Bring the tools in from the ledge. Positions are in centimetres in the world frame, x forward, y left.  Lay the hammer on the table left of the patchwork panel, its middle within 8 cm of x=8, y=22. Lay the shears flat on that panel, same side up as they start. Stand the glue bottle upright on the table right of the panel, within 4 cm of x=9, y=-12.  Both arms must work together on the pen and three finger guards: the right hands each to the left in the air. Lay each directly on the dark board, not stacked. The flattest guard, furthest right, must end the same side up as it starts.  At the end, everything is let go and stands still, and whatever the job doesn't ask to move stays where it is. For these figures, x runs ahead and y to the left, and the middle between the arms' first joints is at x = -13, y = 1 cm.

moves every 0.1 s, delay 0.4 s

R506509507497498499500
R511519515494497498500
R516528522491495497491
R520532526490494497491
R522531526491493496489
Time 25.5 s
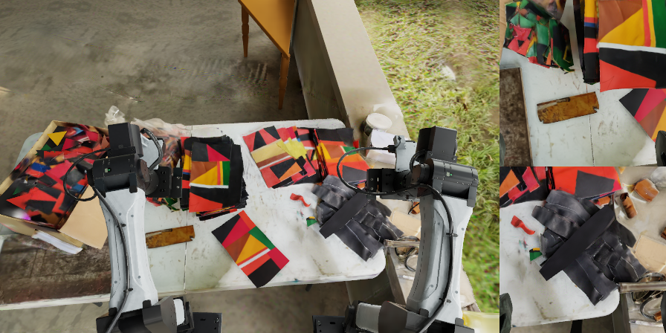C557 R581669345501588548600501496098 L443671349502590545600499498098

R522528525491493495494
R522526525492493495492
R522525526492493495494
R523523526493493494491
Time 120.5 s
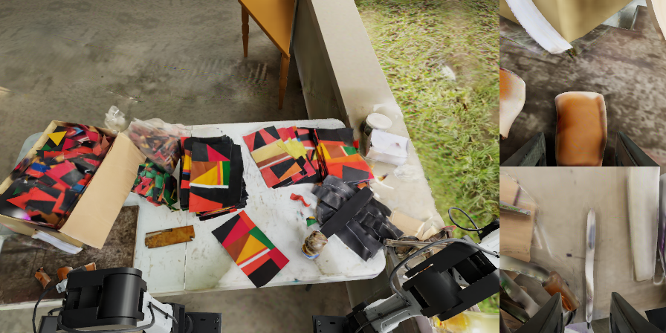C557 R631728308493600501484500401032 L384737313465545582592498540046

R499517499 L503480496
R499515499 L505484497
R498516499 L506485497
R497515499 L505485497
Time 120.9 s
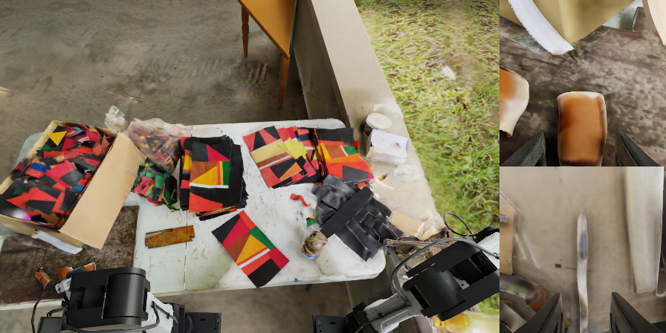C557 R630733307493600501483499401032 L384735312464545582592499540046

R496512499 L505489498
R496512498 L504490498
R496513498 L504489498
R495515498 L503487498
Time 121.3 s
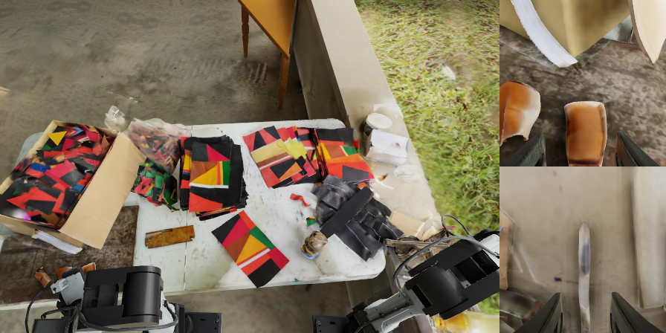C557 R631736308494600501483500401032 L384730311464545582592500540046

R495516498 L503486498
R496513498 L503489499
R496510498 L503492499
R496507498 L502495500
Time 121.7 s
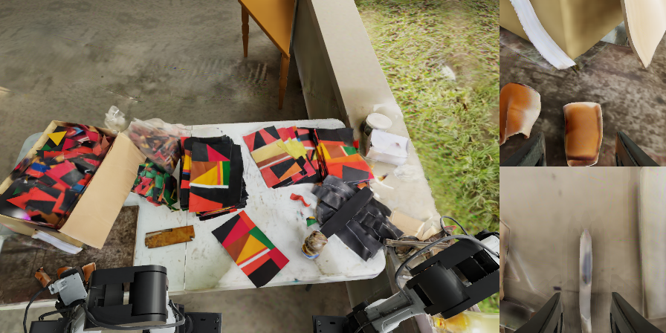C557 R631738308495600501483500401032 L384727310465545582592499540046

R495506498 L501495500
R494506498 L500494500
R494506497 L500494500
R494506498 L500495500
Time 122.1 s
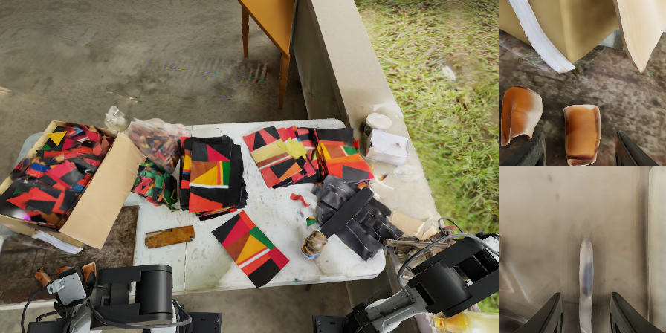C557 R631740308495600501483500401032 L385726310465545582592499540046

R494505498 L500497500
R494505498
R494505498
R494505498
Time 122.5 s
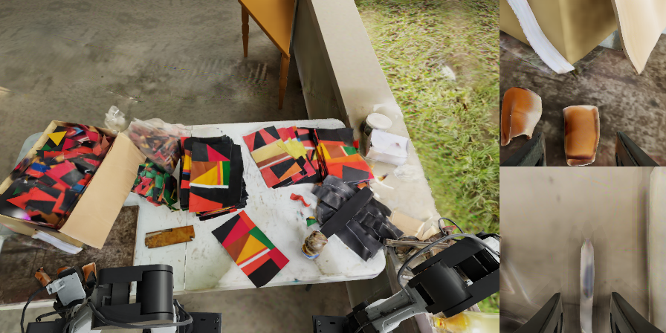C557 R631740308495600501483500401032 L385725310465545582592498540046

R494505498499500503495
R494505498499500503495
R494505497499500503490
R494505497499500503490
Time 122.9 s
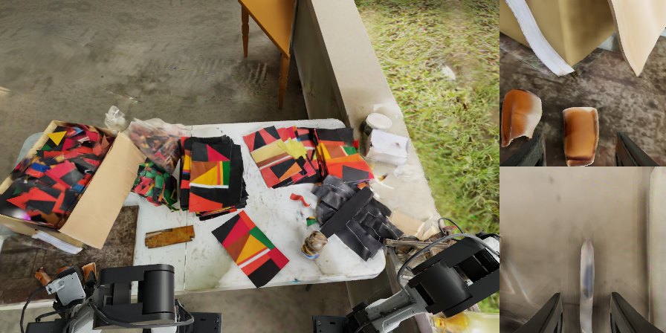C557 R631740308495600501483500401032 L385725310465545583592498540046

R494505496498500503490
R493505495498500503490
R493505494497500503492
R493505494497500503494
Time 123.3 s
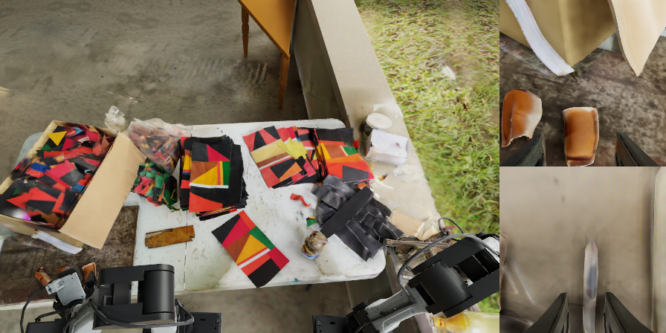C557 R632740308495600503483502401022 L385725310465545583592498540046

R493505494497500503495
R493505495497500503495
R494505495498500503495
R493505495498500503495
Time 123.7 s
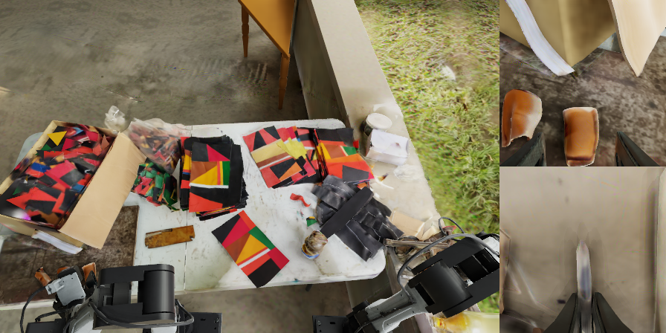C557 R632740309495600503483502401009 L385725310465545583592498540046

R493505495497500503505
R493505495497500503500
R494505495498500503500
R494505495498500503500
R493505495497500503500
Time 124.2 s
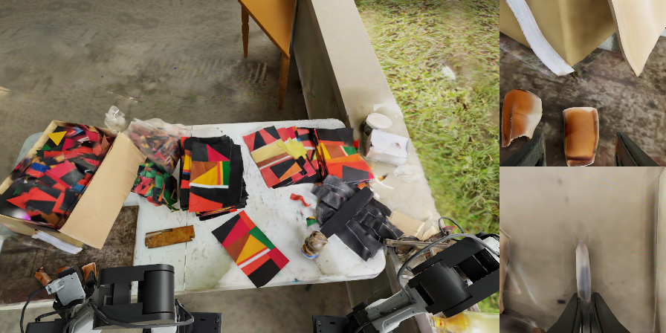C557 R632740309495600503483502401008 L385725310465545583592498540046

R493505495497500503500
R493505495498500503500
R493505495498500503500
R493505495498500503500
R493491495497500503500 L510496504499502500500
R493478495498500503500 L520492508498505500500
R491464496498499503500 L530489512497508499500
R494452502 L537491515497509497500
R491447510502497497500 L541495516496510494500
R481450515503495496500 L542497516496510493500
